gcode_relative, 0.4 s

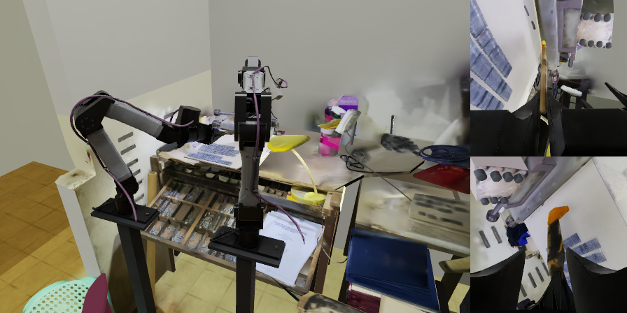R 395 -88 284, 70 14 -70, -49 -62 -62, 50. L 340 3 206, 95 -17 -27, 26 -9 96, 6. Camera -669 -429 683, 83 30 -47, 34 -94 0

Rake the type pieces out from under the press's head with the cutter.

T1 G91 G1 X0.0 Y-0.1 Z0.4 A0.0 B0.0 C0.0 S49.6
T2 G91 G1 X0.4 Y0.1 Z-1.0 A0.3 B-0.1 C0.0 S0.0
